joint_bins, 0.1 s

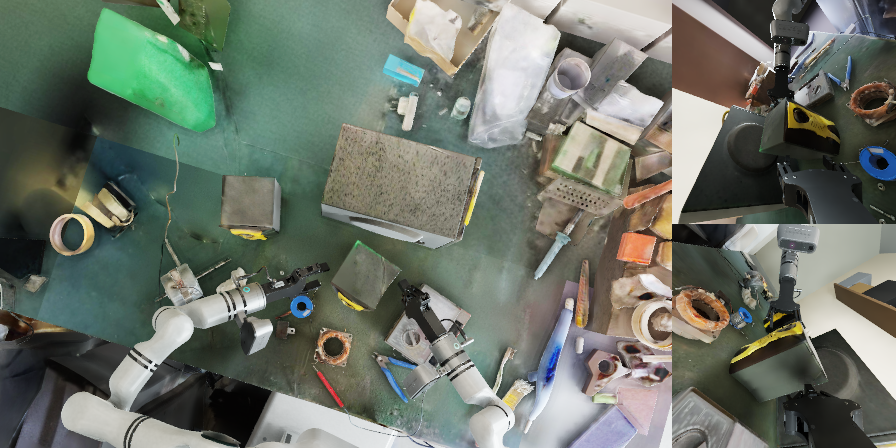R joints 21 107 -114 -94 -104 -31 69, 413 50 132, 50 82 -29, 49 1 87, 0. L joints 13 -72 100 105 62 39 -45, 347 218 120, 61 -63 -47, -59 2 -80, 64. Camera 380 193 1592, 6 3 -100, 45 -90 0

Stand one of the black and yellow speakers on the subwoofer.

125 129 127 126 125 129 129 0 125 128 129 126 128 128 127 255
